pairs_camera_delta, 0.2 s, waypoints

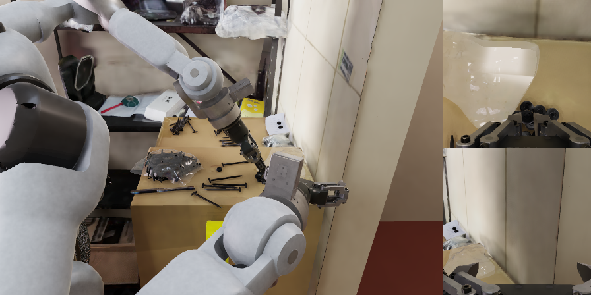R 176 49 730, 44 -21 87, 89 24 -39, 102. L 113 60 973, 54 70 46, 12 48 -87, 14. Camera 595, 1 -87 -49

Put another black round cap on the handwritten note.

L: position x=+0 y=+0 z=+0 rotation rx=+0.0 ry=-0.1 rz=+0.6 grip=-14
